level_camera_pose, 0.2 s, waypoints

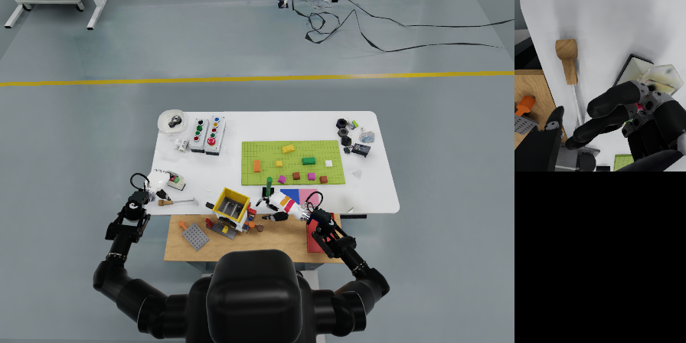R 17 1021 335, -90 23 -37, -43 -49 76, 46, tips -72 105 181, -80 178 201, -69 120 145, -87 120 134, -108 124 126. L -389 1114 473, 34 94 0, 1 -1 100, 94, tips -2 114 175, -4 228 175, 17 143 132, 32 153 122, 53 161 116. Camera 1193, 0 89 45, 100 0 0
R504755334410523463457451576046t500500500i500500500m500500500r500500500l500500500 L403779368534594500501499600094t500500500i500500500m500500500r500500500l500500500

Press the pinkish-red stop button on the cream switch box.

R504755334410523463457451576043 L403780368534594500501500600093
